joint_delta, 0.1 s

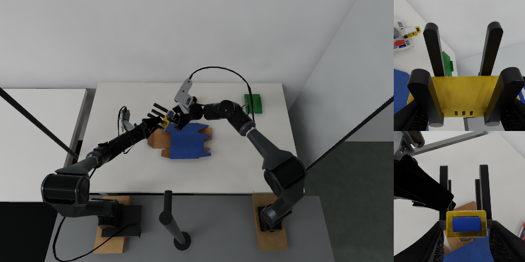R joints 30 98 -85 48 44 -62, 321 71 257, 27 74 -62, 93 -36 -3, 44. L joints -5 79 -25 57 -55 -106, 316 146 199, 66 -73 -17, -11 -32 94, 68. Camera -160 -27 1014, 48 1 -88, 3 -100 0

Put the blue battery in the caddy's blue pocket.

R506513483505495492501 L500500500500500500473
